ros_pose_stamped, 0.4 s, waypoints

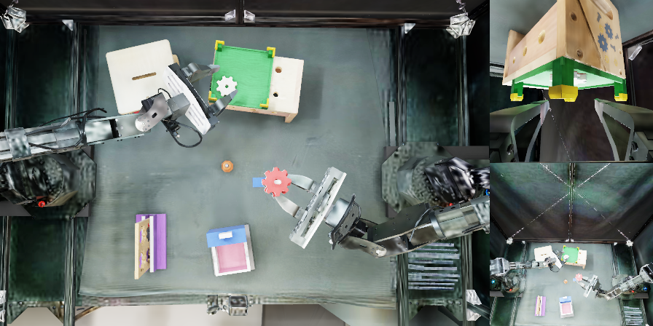R -1 -59 278, 50 87 -2, -87 50 0, 17. L 216 32 170, 51 -69 -51, 80 60 0, 58. Camera -2 2 884, 6 -2 -100, 0 -100 2
right_pose: {position: {x: -0.0006, y: -0.0590, z: 0.2779}, orientation: {x: -0.358, y: 0.620, z: 0.351, w: 0.604}}
right_gripper: {position: 0.0171}
left_pose: {position: {x: 0.2156, y: 0.0323, z: 0.1696}, orientation: {x: 0.389, y: 0.777, z: -0.223, w: 0.442}}
left_gripper: {position: 0.0576}

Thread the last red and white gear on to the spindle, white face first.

right_pose: {position: {x: -0.0008, y: -0.0590, z: 0.2781}, orientation: {x: -0.358, y: 0.619, z: 0.352, w: 0.604}}
right_gripper: {position: 0.0000}
left_pose: {position: {x: 0.2139, y: 0.0302, z: 0.1574}, orientation: {x: 0.393, y: 0.775, z: -0.224, w: 0.441}}
left_gripper: {position: 0.0583}
